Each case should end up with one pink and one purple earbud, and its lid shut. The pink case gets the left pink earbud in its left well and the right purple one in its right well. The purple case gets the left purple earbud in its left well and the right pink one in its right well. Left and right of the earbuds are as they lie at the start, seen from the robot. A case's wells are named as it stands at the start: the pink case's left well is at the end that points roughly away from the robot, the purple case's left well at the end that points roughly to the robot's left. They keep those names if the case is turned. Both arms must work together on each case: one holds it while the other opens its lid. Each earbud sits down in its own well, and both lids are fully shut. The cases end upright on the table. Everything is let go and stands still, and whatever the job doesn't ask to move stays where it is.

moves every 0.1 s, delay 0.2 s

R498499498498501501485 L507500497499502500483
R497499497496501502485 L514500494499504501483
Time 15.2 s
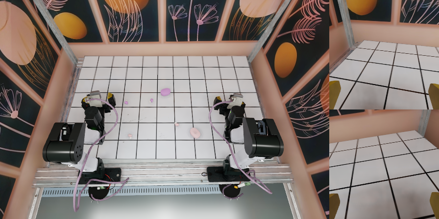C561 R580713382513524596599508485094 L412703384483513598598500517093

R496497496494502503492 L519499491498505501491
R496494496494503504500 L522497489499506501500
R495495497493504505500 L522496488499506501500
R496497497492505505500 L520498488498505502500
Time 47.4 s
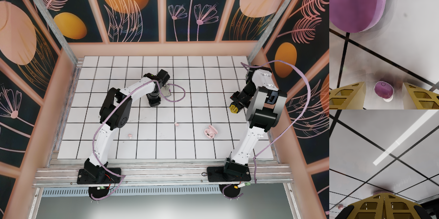C561 R585719366471592475565500424000 L479737395488596524535527410033

L501500500500500500494
L501500500500500500494
L501500500500500500494
L501499500500500500494
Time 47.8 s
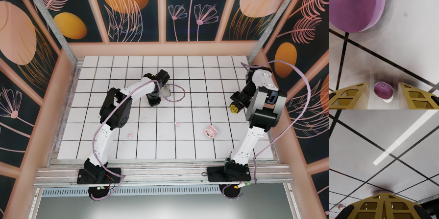C561 R585719366471592475565500424000 L479737395488596524535527410025

L501499500500500500494
L501499500500500500494
L501499501500500499495
L501499501500500499495
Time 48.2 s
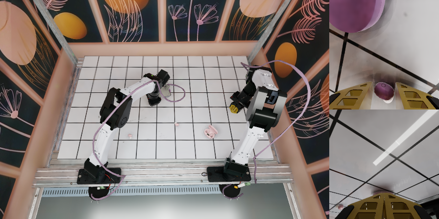C561 R585719366471592475565500424000 L479737395488596524536527410020

L501499501500500499507
hold
L501499501
hold
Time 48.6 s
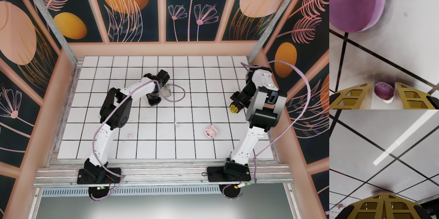C561 R585719366471592475565500424000 L479737395488596524536527410020

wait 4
L500490501
L500481500
L510474491501503493500
L519472479500506487500
L519474477500507487500
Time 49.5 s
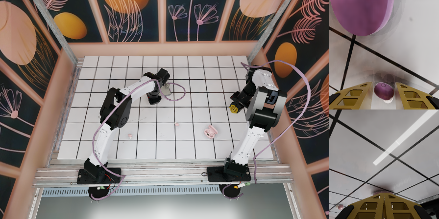C561 R585719366471592475565500424000 L480735397489596525536527411020

L528468476502509482500
L538465476505510478500
L536470477505510481500
L541472474505511479500
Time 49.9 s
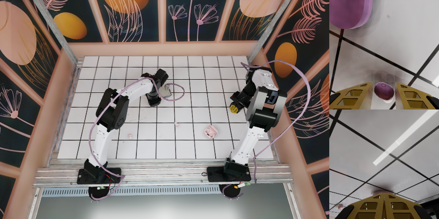C561 R585719366471592475565500424000 L482733390501598521537519409020

L544473474505512476500
L536476477505510479500
L540473476505511477500
L545471475506511475500
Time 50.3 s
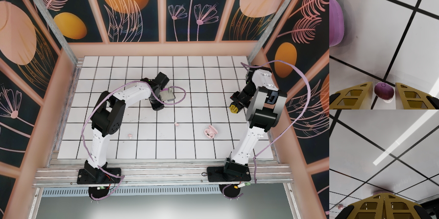C561 R585719366471592475565500424000 L490731383515597521533515407020

L539472477506510478500
L542471474506510476500
L545470473506511474500
L538472477505509477500
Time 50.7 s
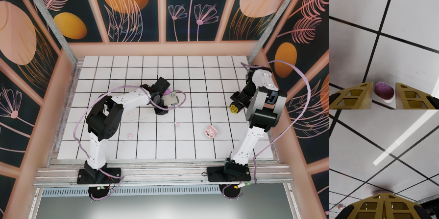C561 R585719366471592475565500424000 L499729375534592520527510404020

L542471475506510475500
L545469473506510473500
L538470475506509476500
L542467473506510474500
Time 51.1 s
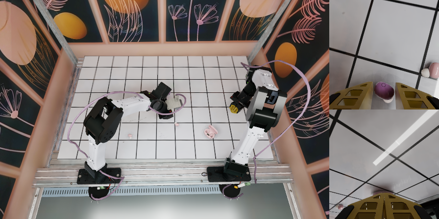C561 R585719366471592475565500424000 L507729368550585517523506403020

L545465473506511472500
L539467477506510475500
L541466473506511473500
L544466471506511471500
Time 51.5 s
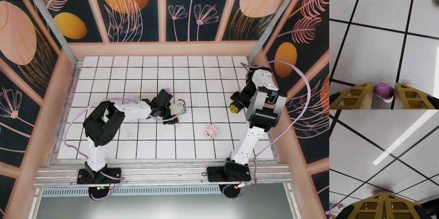C561 R585719366471592475565500424000 L516728361564575513517503401020

L537469474506509475500
L540470471506510474500
L542473471505511473500
L534479474504510477500
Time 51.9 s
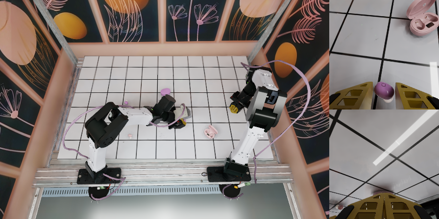C561 R585719366471592475565500424000 L525725356577563511512503401020

L530485474503510479500
L525485476503509481500
L526484476504509480500
L526484473504509481500
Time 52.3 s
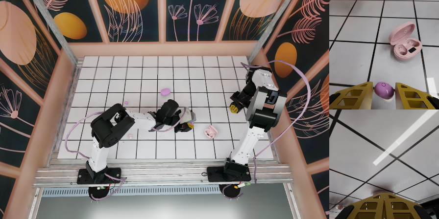C561 R585719366471592475565500424000 L533723350587549507506503400020

L526486474504508482500
L523486476503508484500
L520486480503507486500
L518484484504506487500
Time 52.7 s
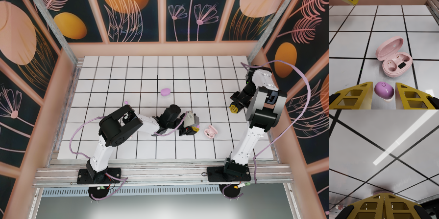C561 R585719366471592475565500424000 L541725345593537502501503400020

L517481486504505487500
L518479487505505487500
L518477487505505487500
L518477487505505488500
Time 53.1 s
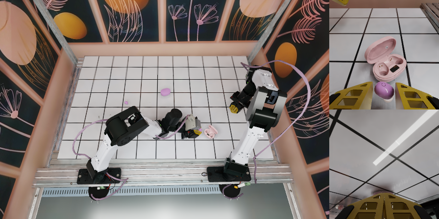C561 R585719366471592475565500424000 L544727343594534500499502400020

L517477487504505488500
L514478488504505490500
L511479490504504491500
L508479490504504492500
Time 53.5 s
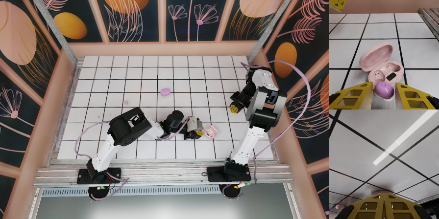C561 R585719366471592475565500424000 L547727342596530499498503400020

L508479490504504492500
L508480490504504492500
L508480490504504492500
L506482492504504493500
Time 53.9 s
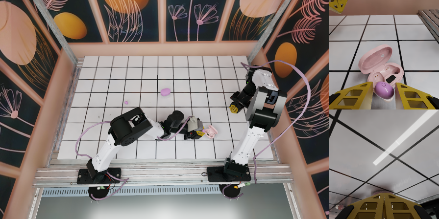C561 R585719366471592475565500424000 L547726342596528499498503400020

L504486495503502495500
L502490499502501497500
L501493500
L500495500
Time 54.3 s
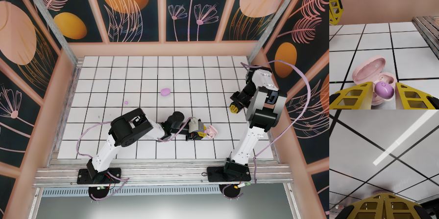C561 R585719366471592475565500424000 L549723339597523497495506400020

L500496500
L500496500
L500497500
L500497500
L500497501
L500497501
L500497501
L500497500
L500497501
L500497501
L500497500
hold
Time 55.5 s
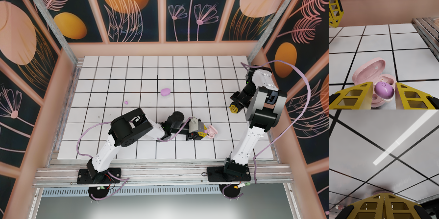C561 R585719366471592475565500424000 L549723339597523496495506400020

hold
hold
L500503500
L500503500
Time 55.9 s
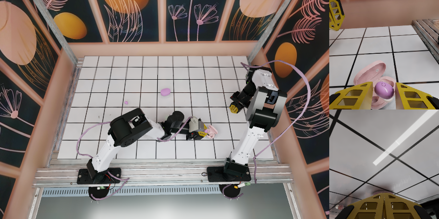C561 R585719366471592475565500424000 L549721339597522496495507400020

L508502499
L515503498
L516503498
L514511499
L510521501498498504500
L508526503497497505500
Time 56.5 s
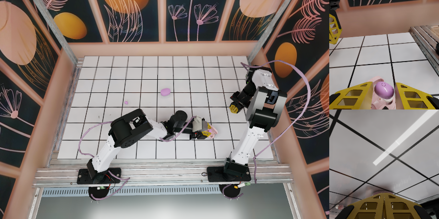C561 R585719366471592475565500424000 L554716338598518494493509401020

L507529503497497506500
L505535502496497507500
L504537502496497507500
L503536503496497507500
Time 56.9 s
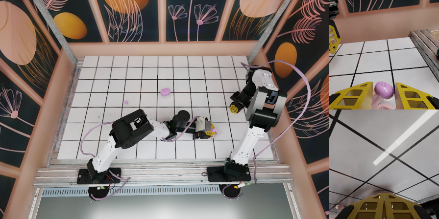C561 R585719366471592475565500424000 L557715337598517495493510401020

L501536503496497506500
L500535504496497506500
L499533504497497505500
L499530503497497505500
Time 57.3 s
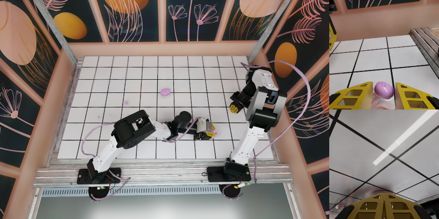C561 R585719366471592475565500424000 L558718337598519495493510401020

L499526503497497504500
L499525503497498504500
L499525503497498504500
L499525503497498504500
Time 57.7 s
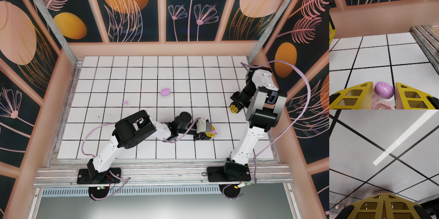C561 R585719366471592475565500424000 L558719337598519495493509401020

L499522503497498504500
L499513503498498502500
L500503502
L501498502
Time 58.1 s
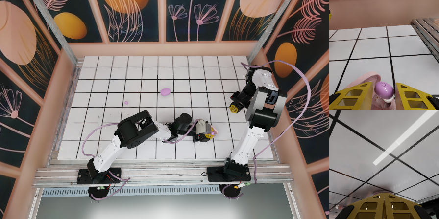C561 R585719366471592475565500424000 L557726338597523496494506400020

L501498501
L501498500
L500499500
hold
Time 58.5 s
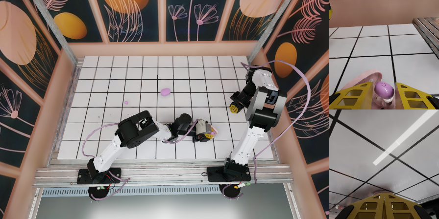C561 R585719366471592475565500424000 L557725338597523496495506400020

hold
hold
hold
hold
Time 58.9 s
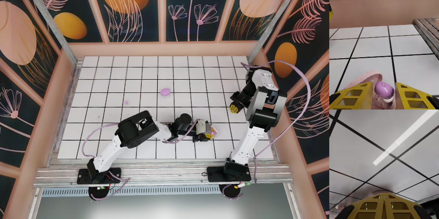C561 R585719366471592475565500424000 L557725338597523496495506400020

hold
L500502500
L501502501
L501504501
L502504501
L501504501
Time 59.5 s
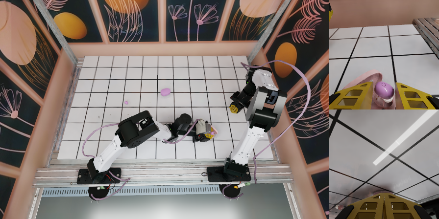C561 R585719366471592475565500424000 L557726338597523496495506400020

L501504501
L501503501
L501502501
L501501501
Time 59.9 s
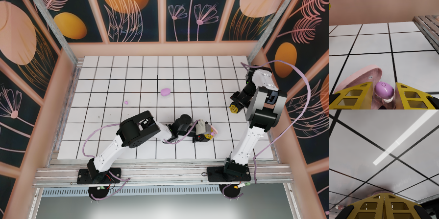C561 R585719366471592475565500424000 L557728338597524496495506400020

hold
hold
L501498501
L501498501
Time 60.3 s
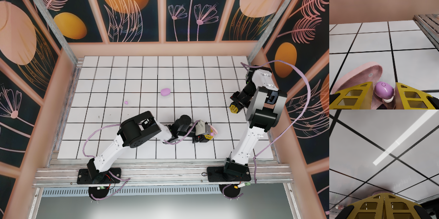C561 R585719366471592475565500424000 L557729338597523496495506400020

hold
hold
hold
hold
